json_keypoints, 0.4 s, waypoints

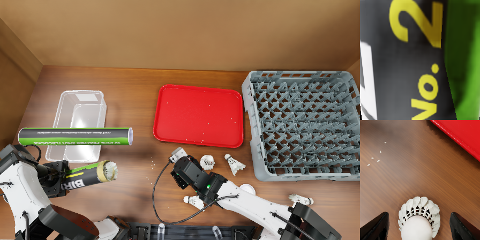R 237 48 81, 45 38 -81, 64 -77 -1, 56. L 162 448 134, 0 -7 -100, 98 19 -1, 68. Camera 75 54 891, 41 0 -91, 3 -100 1
{"right": {"points": [183.5, 2.8, 178.3, 212.9, 76.9, 81.0, 261.0, 18.7, 80.5]}, "left": {"points": [161.9, 456.6, 254.2, 205.3, 456.7, 133.9, 118.5, 440.0, 135.0]}}

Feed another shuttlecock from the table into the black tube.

{"right": {"points": [182.7, 3.5, 168.8, 207.9, 76.4, 69.4, 258.1, 19.4, 69.3]}, "left": {"points": [163.1, 456.0, 254.2, 185.7, 452.3, 134.1, 139.1, 443.3, 135.0]}}
